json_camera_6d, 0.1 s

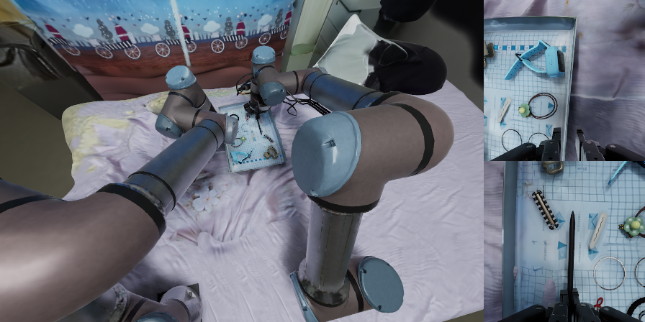R 73 -217 873, 0 42 91, -98 17 -8, 6. L -97 -125 779, 25 34 91, -94 33 13, 19. Camera 785, 0 -41 -91
{"right": {"position": [0.073, -0.217, 0.873], "rotation": [0.190, 0.889, -0.416, -0.982, 0.173, -0.078], "gripper": 0.006}, "left": {"position": [-0.097, -0.125, 0.779], "rotation": [0.249, 0.882, -0.401, -0.936, 0.325, 0.134], "gripper": 0.019}}

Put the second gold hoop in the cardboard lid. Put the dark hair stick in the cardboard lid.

{"right": {"position": [0.071, -0.207, 0.894], "rotation": [0.196, 0.888, -0.415, -0.981, 0.179, -0.080], "gripper": 0.000}, "left": {"position": [-0.101, -0.122, 0.773], "rotation": [0.194, 0.888, -0.417, -0.937, 0.293, 0.188], "gripper": 0.019}}
